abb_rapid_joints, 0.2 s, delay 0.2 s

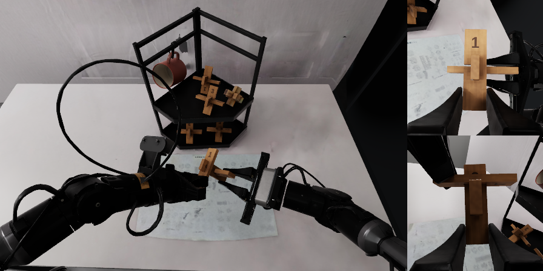R joints 20 74 -27 -67 -55 32, 236 -43 214, 39 90 -19, 90 -34 26, 24. L joints -44 65 -48 -32 29 -12, 210 22 256, 41 -69 -60, -42 -72 55, 24. Camera 10 2 715, 57 2 -82, 2 -100 -1
T_ROB_R: MoveAbsJ [20.2,74.4,-27.1,-66.7,-54.7,31.9], vmax, fine, tool0;
T_ROB_R: g_MoveTo 24.0;
T_ROB_L: MoveAbsJ [-43.5,65.0,-48.4,-32.2,29.4,-12.0], vmax, fine, tool0;
T_ROB_L: g_MoveTo 24.1;

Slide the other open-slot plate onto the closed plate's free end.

T_ROB_R: MoveAbsJ [20.2,74.4,-27.1,-66.7,-54.7,32.0], vmax, fine, tool0;
T_ROB_R: g_MoveTo 12.3;
T_ROB_L: MoveAbsJ [-45.5,66.4,-46.7,-33.4,25.4,-11.7], vmax, fine, tool0;
T_ROB_L: g_MoveTo 12.1;
